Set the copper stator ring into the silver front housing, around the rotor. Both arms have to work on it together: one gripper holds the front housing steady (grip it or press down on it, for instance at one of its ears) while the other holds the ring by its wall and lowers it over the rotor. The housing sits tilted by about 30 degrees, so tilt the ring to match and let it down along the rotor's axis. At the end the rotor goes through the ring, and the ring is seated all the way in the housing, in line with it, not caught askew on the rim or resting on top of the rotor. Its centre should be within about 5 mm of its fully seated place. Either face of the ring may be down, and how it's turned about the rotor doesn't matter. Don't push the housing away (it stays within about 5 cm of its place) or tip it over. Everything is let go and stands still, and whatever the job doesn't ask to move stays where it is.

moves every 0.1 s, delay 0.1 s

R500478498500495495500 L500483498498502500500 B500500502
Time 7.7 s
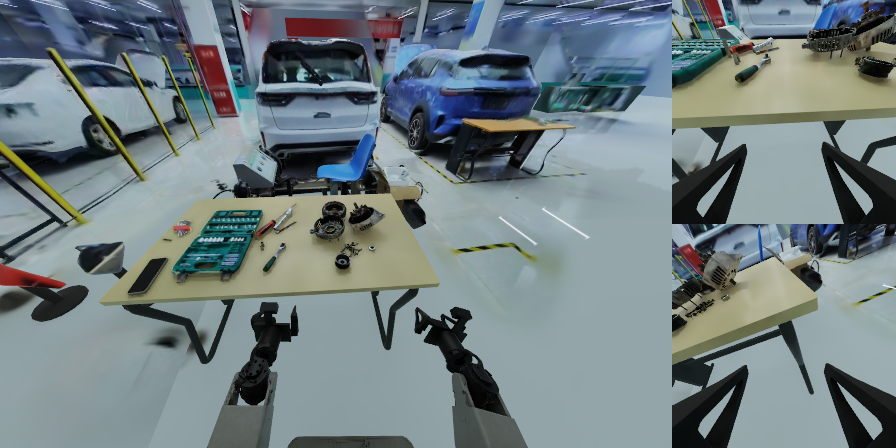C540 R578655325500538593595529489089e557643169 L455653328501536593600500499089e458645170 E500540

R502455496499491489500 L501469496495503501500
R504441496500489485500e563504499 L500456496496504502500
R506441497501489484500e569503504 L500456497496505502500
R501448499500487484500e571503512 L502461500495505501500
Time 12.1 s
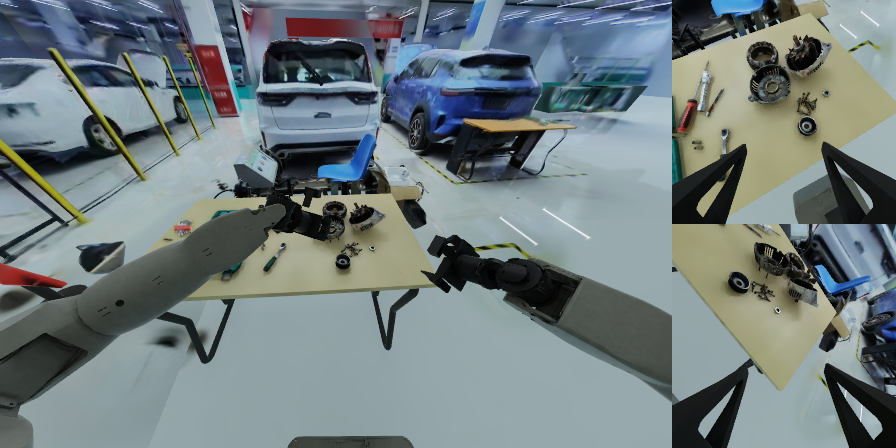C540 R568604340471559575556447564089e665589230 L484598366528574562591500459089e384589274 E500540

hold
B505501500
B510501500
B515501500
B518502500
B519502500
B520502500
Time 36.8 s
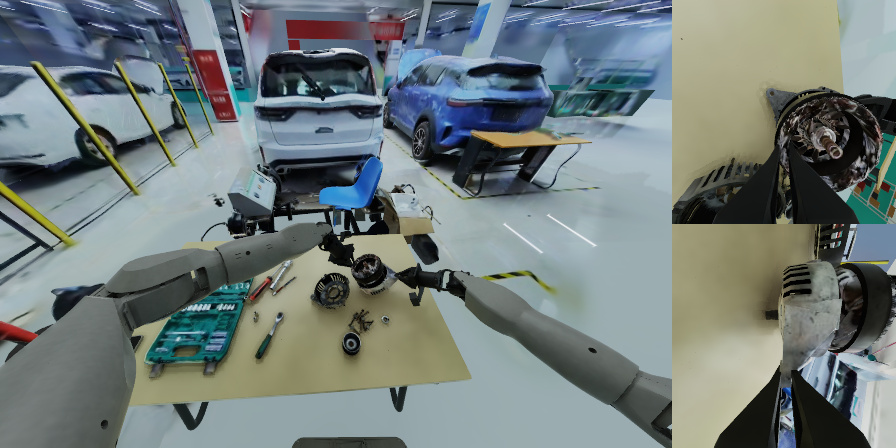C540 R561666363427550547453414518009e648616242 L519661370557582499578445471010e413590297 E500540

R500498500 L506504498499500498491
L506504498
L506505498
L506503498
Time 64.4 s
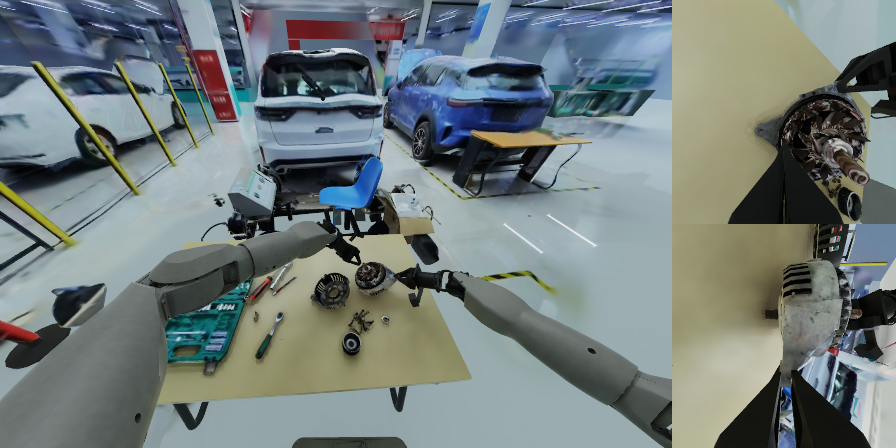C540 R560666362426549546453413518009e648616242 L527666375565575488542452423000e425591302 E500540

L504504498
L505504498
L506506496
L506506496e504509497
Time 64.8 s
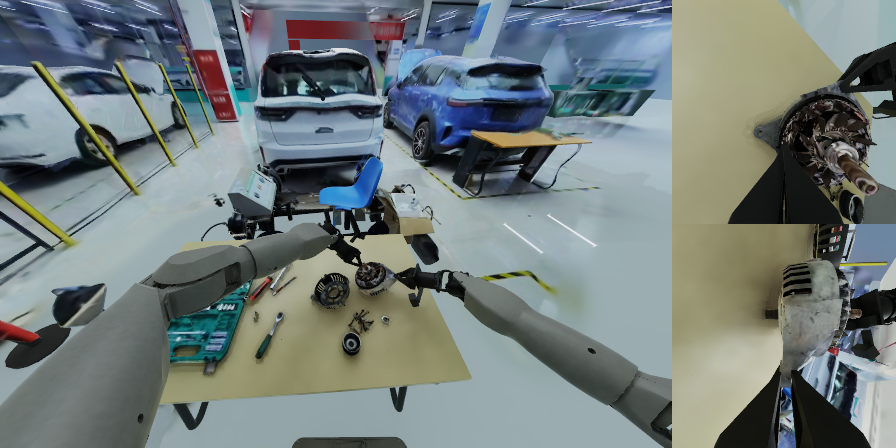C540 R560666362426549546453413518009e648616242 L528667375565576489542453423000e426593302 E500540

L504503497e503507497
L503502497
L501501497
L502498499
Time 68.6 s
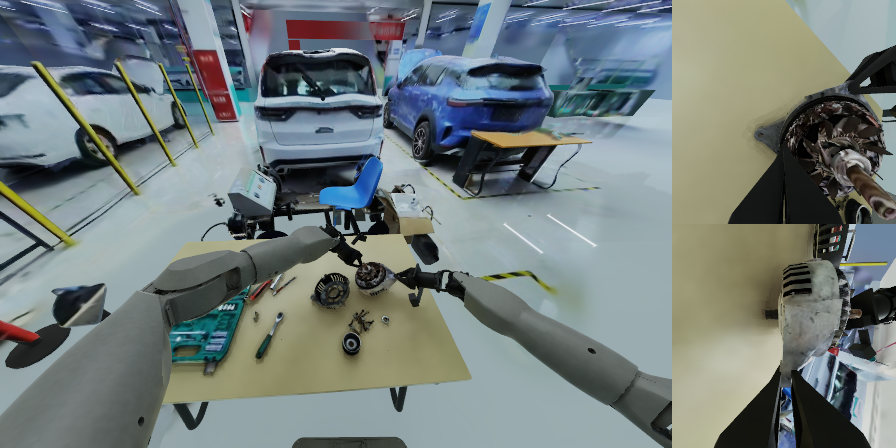C540 R560666362426549546453413518009e648616242 L528669375563577493545456422000e426595301 E500540

L512500486497503498500
L512500486497503498500
L512500486497503498500
L512500486497503498500
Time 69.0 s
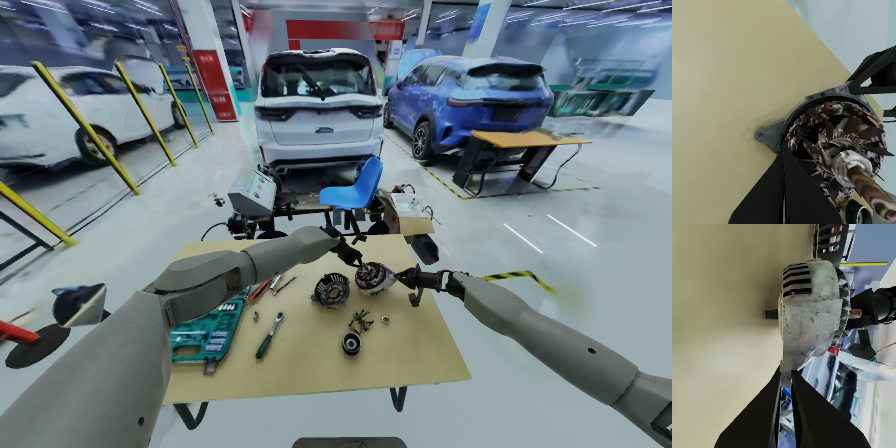C540 R560666362426549546453413518009e648616242 L528669375563577493545456422000e426596301 E500540

L512500486497503498500
L515501483497503498500
L517501480497503498500
L519502478498502498500
L522503476497503497500
L523503473496504496500
L525504470495504497500
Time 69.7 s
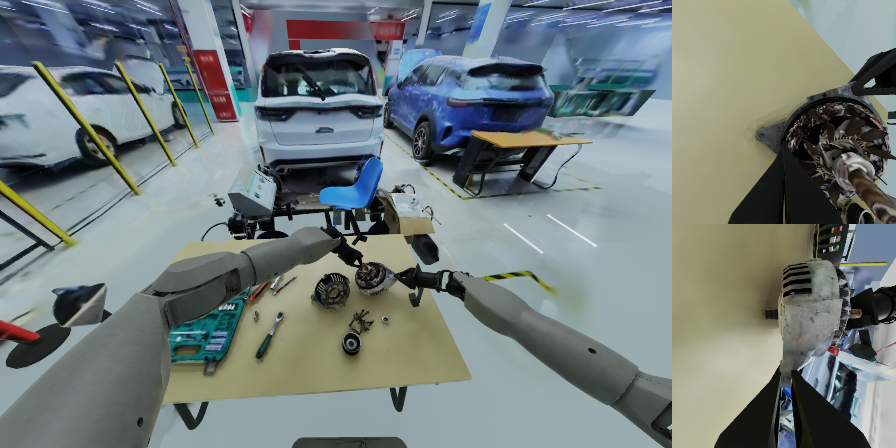C540 R560666362426549546453413518009e648616242 L529669376562578496547458422000e425596300 E500540

L527504468495504497500
L529505466495505496500
L531505464495505495500
L533506461494505495500
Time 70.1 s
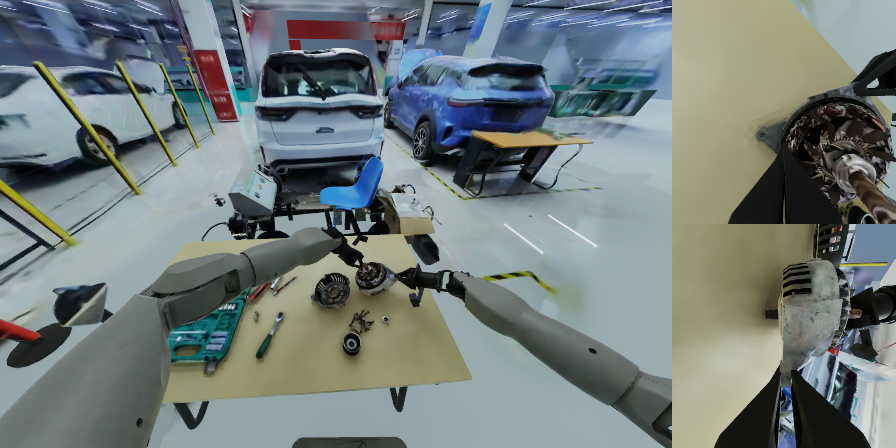C540 R560666362426550546453414518009e649616242 L529669376561579498549460422000e425596300 E500540

L532506461493506495500e508503501
L500500500500500500500
R498499501 L500500500
L506501494
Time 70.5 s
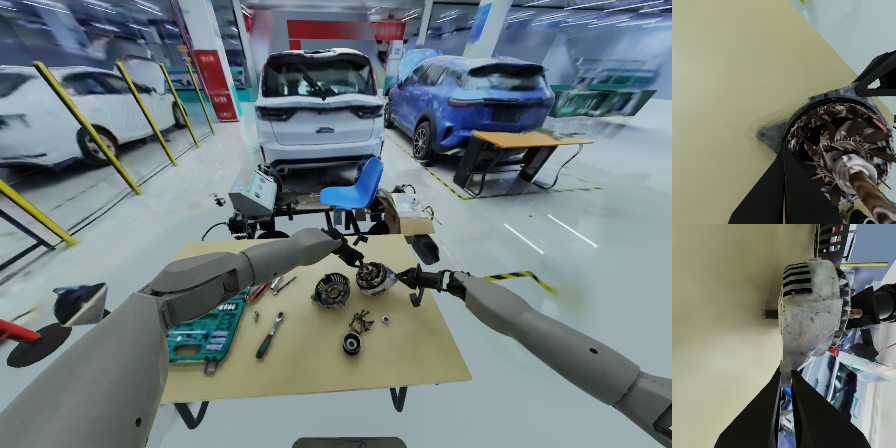C540 R561666362427550546453414518009e649615242 L529669376561579499549461422000e425595300 E500540

L506501493
R499498501 L506502493
R500498501 L503499496
R499498501 L501496497
R500498501500500500519 L496489500
R500498500500500500519 L493482503
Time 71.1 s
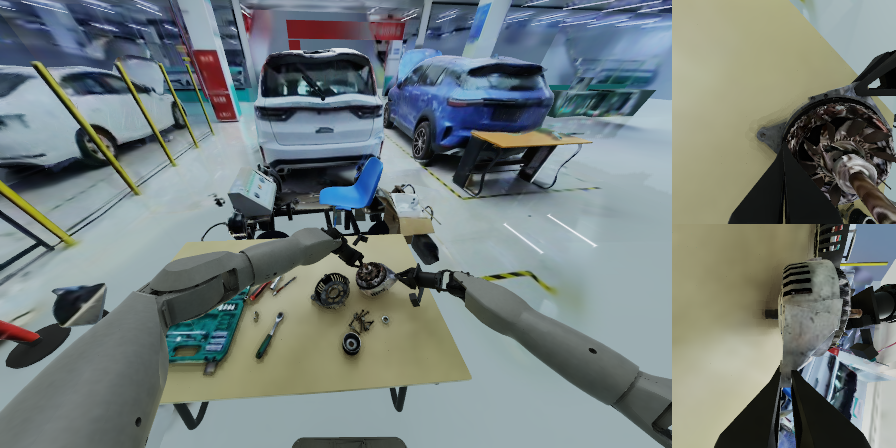C540 R561666362427549547453413518011e649616242 L529669375561579499549461422000e424594300 E500540

R501497499500500500529 L489474505499501499514
R500495495500499500516 L486469508500500499511
R507491491500499500517 L485468510500500499528
R514487486499499500511 L484470511501500500519
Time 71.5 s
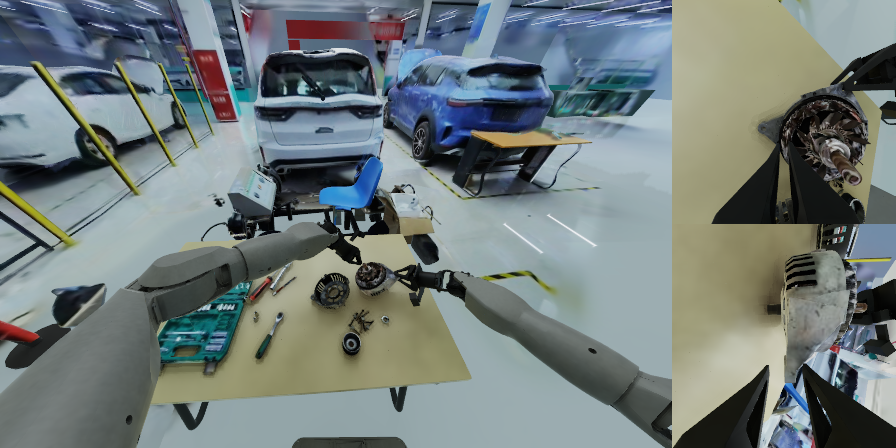C540 R562666362428550548452414518043e650614241 L525660376563578496547458422019e421591301 E500540

R519485485499499500511 L485479510501499501530
R518486487500499500506 L487486507501499501521
R512489488 L490491505501499501511
R508492488 L492492504
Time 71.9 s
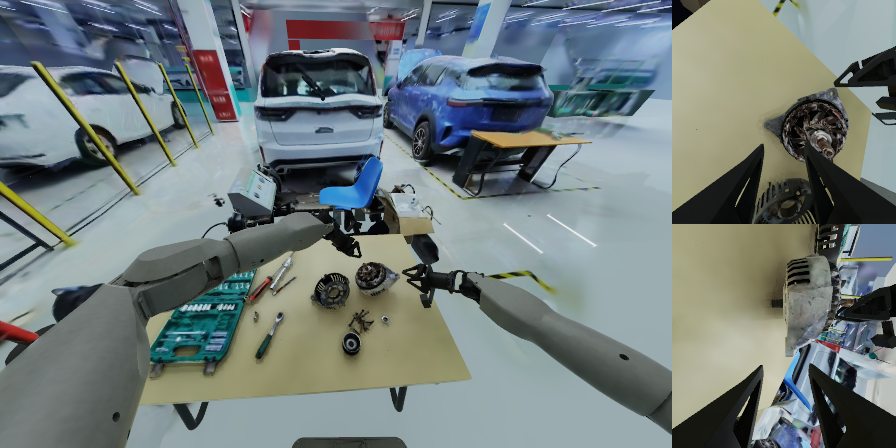C540 R570662359429551549452414519053e655609237 L522653379563578497547459422048e418586301 E500540

R502494491 L494495503e496489502
R501494493 L494496503501500501506e497489502
R502493493 L495493505501500501506
R503492493 L495492506
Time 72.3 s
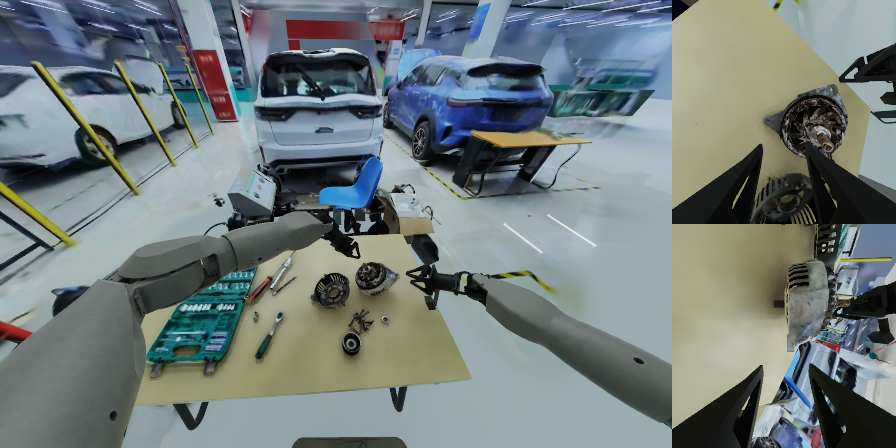C540 R572661357429551548452414519053e657607236 L521653378562578495547458423053e417584302 E500540

R504493493 L495494505
R503493493 L494495504
R502493492 L494495504
R500495494 L494496504
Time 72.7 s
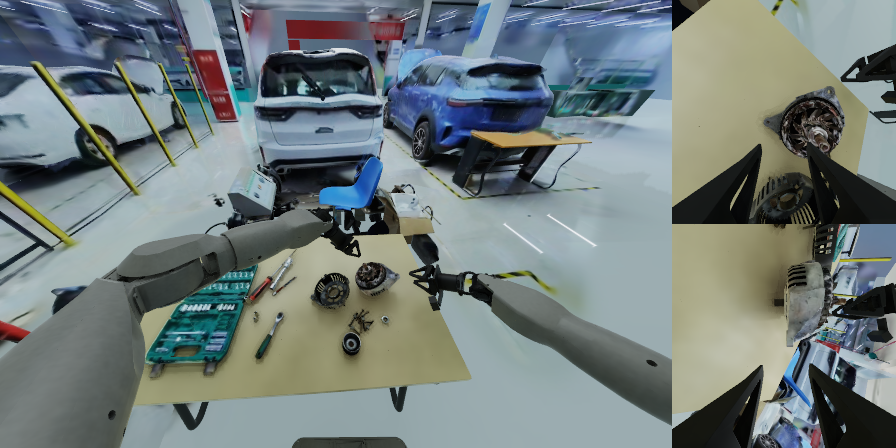C540 R574659356429551549452414519053e659605234 L521652379562578496547458422053e417584302 E500540

R499496496 L495497503
R497496496 L496498503
R497496496 L496499503
R497497496 L497498502
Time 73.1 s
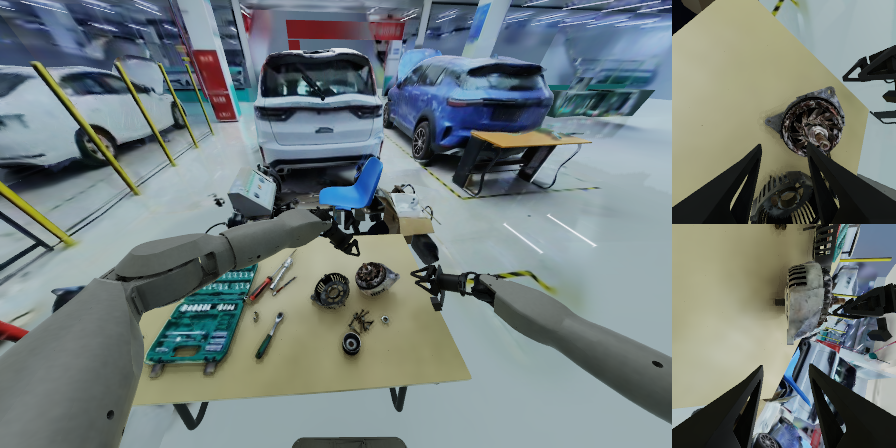C540 R575659355429551548452414519053e659604234 L520651379562578496547458422053e417583302 E500540

R496497497 L498498501
R498497498 L498498501
R499497499
R499498499
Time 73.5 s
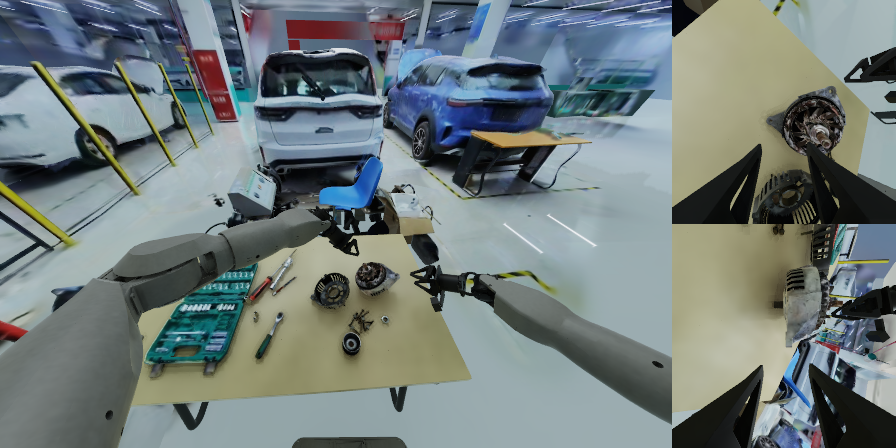C540 R574658355428550547452414519053e659604234 L519651380562578496548459422053e417583302 E500540

hold
hold
hold
hold
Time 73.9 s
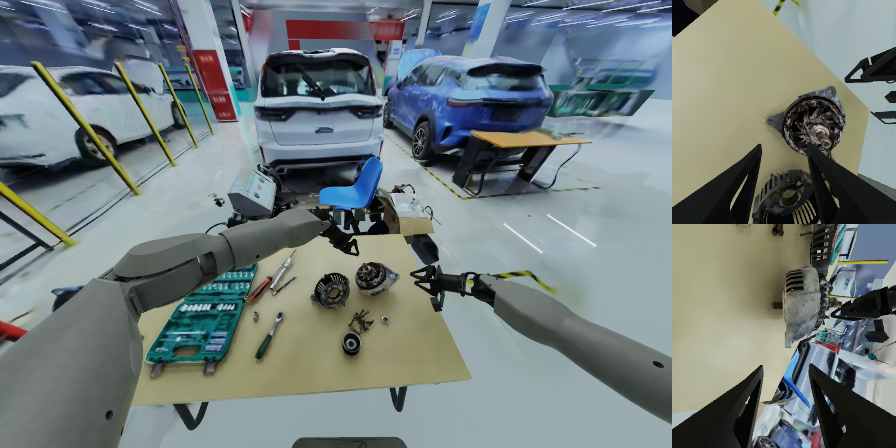C540 R574658354428550547452414518053e659604234 L519651380562578496548459422053e417583302 E500540

hold
hold
hold
hold
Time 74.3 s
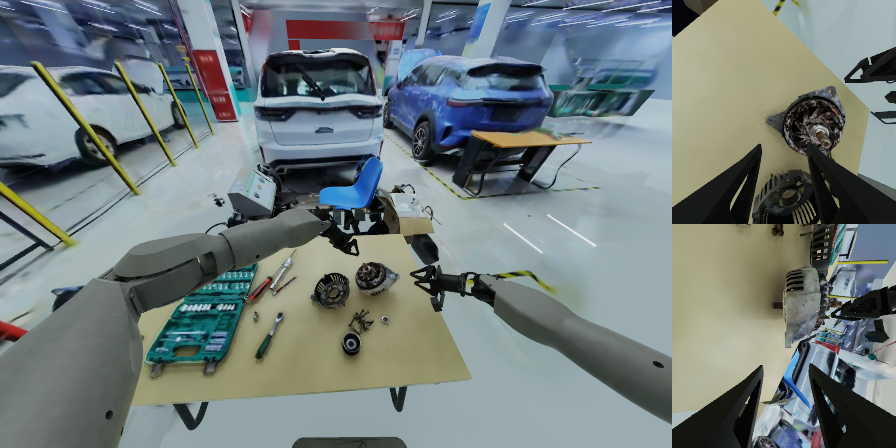C540 R574658354428550547452414519053e659604234 L519651380562578496548459422053e417583302 E500540

hold
hold
hold
hold
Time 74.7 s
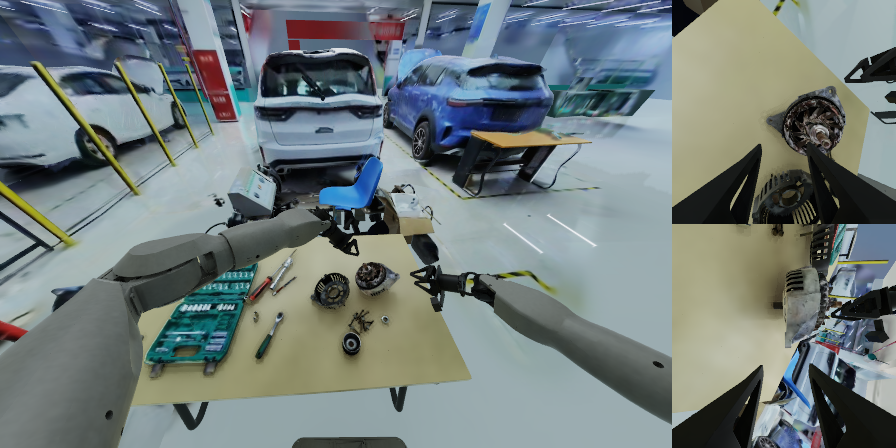C540 R574658354428550547452414519053e659604234 L519651380562578496548459422053e417583302 E500540

done
